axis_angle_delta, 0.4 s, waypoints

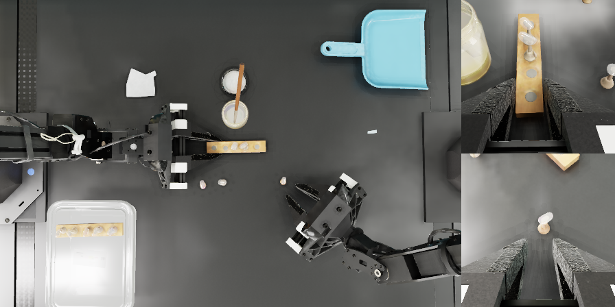R -50 -112 34, 48 55 -68, 76 -65 0, 22. L 38 35 13, -1 -92 -38, -100 1 1, 20. Camera 1 -4 778, 3 1 -100, -1 -100 -1

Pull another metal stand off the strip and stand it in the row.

right position: 2.7 1.9 1.6; rotation: -0.24 0.28 0.93 13.6; gripper: 2.2
left rotation: 0.04 0.67 0.74 0.1; gripper: 0.0
